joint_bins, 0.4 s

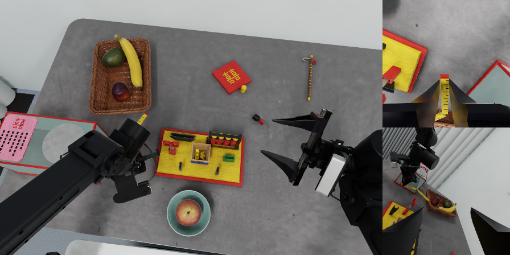R joints -1 83 50 26 -78 -51, 339 -145 284, 23 97 -3, 72 -14 68, 69. L joints -27 91 67 -57 -7 130, 286 183 100, 16 4 -99, -41 91 -3, 11. Camera 144 5 765, 38 4 -92, 11 -99 0

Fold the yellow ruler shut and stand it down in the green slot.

128 129 129 125 126 126 202 129 128 131 126 130 126 0
